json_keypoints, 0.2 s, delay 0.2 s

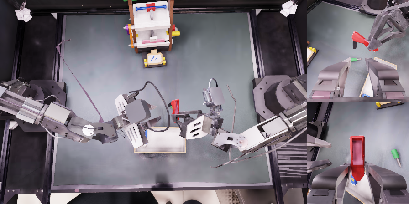R -72 -46 177, 44 64 -64, 28 -77 -58, 22. L -66 21 197, 31 -75 -59, -92 -39 1, 26. Camera -160 30 802, 21 0 -98, -2 -100 0
{"right": {"points": [-124.2, -122.6, 253.6, -77.3, -30.3, 189.4, -65.7, -62.3, 165.4]}, "left": {"points": [-102.5, 110.8, 268.0, -87.0, 12.2, 197.4, -44.3, 30.2, 196.7]}}

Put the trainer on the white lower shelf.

{"right": {"points": [-16.5, -81.1, 283.6, 44.3, -23.3, 197.2, 48.4, -41.6, 190.2]}, "left": {"points": [-176.1, 95.0, 225.6, -124.3, 22.0, 142.3, -96.3, 60.1, 139.7]}}
